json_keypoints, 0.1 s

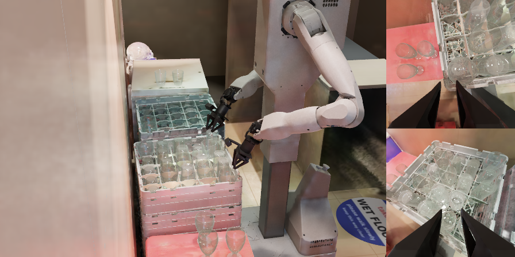R 360 -75 239, 61 37 -70, 45 -89 -7, 39. L 309 250 202, 49 -2 -87, -17 -98 -7, 31. Base. Camera 854 2130 1381, -16 -88 -45, -98 18 0
{"right": {"points": [286.1, -118.7, 323.2, 346.3, -48.6, 241.2, 372.9, -101.0, 237.1]}, "left": {"points": [250.9, 252.9, 307.1, 305.2, 225.1, 200.7, 313.8, 274.9, 204.1]}, "base": [0.0, 0.0, 0.000]}

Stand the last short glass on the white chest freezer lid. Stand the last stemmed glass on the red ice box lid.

{"right": {"points": [289.4, -115.6, 319.3, 349.3, -45.0, 237.3, 376.4, -98.3, 233.1]}, "left": {"points": [251.9, 252.8, 306.5, 306.1, 224.1, 200.1, 315.0, 275.5, 203.6]}, "base": [-0.2, -0.2, -0.001]}
